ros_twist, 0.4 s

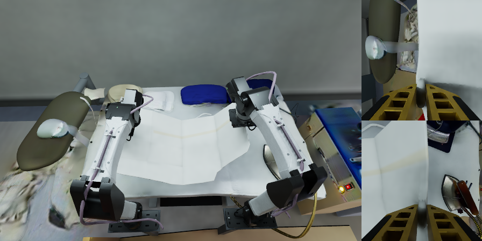R 313 -209 264, 32 -27 -91, -6 -96 26, 9. L 309 309 243, 30 59 -75, 4 -79 -61, 8. Camera -100 45 887, 56 -1 -83, -2 -100 -1

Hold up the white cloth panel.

right_twist: {linear: {x: 0.002, y: -0.229, z: 0.080}, angular: {x: -0.37, y: 0.01, z: 0.03}}
right_gripper: {position: 0.000}
left_twist: {linear: {x: -0.006, y: -0.166, z: -0.203}, angular: {x: -0.51, y: -0.04, z: 0.05}}
left_gripper: {position: 0.000}
